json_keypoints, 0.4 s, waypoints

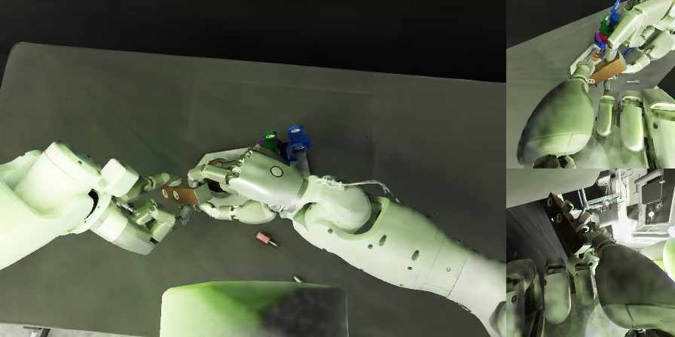R 373 86 241, -5 87 -48, -82 -32 -48, 25, tips -50 -74 198, -48 -108 198, -29 -73 101, -9 -77 96, 10 -85 87. L 375 118 222, 50 -77 -39, -83 -30 -47, 37, tips -47 73 197, -46 119 196, -23 80 98, -2 81 92, 15 86 84. Camera 175 2 1053, 28 0 -96, 0 -100 0
{"right": {"points": [379.1, -18.6, 298.5, 391.3, 93.6, 251.6, 354.2, 79.1, 229.6], "thumb": [-50.0, -73.7, 198.1], "index": [-48.0, -107.9, 197.6], "middle": [-29.1, -73.5, 100.6], "ring": [-9.0, -76.7, 96.0], "little": [10.5, -84.7, 87.1]}, "left": {"points": [314.8, 210.1, 269.3, 351.4, 109.2, 208.6, 398.8, 126.3, 235.6], "thumb": [-47.3, 73.0, 197.0], "index": [-46.2, 118.5, 195.9], "middle": [-23.2, 80.2, 98.0], "ring": [-2.2, 81.1, 92.5], "little": [14.9, 85.8, 84.0]}}

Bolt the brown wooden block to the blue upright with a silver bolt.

{"right": {"points": [379.2, -18.3, 298.7, 381.1, 89.7, 245.6, 364.8, 83.4, 235.9], "index": [-48.0, -107.8, 197.6], "middle": [-29.1, -73.3, 100.8], "ring": [-9.0, -76.8, 96.0]}, "left": {"points": [293.3, 234.0, 268.6, 327.0, 131.9, 207.5, 375.3, 145.9, 240.2], "thumb": [-46.9, 73.7, 196.8], "index": [-46.0, 118.0, 195.8], "middle": [-23.2, 80.1, 98.1]}}
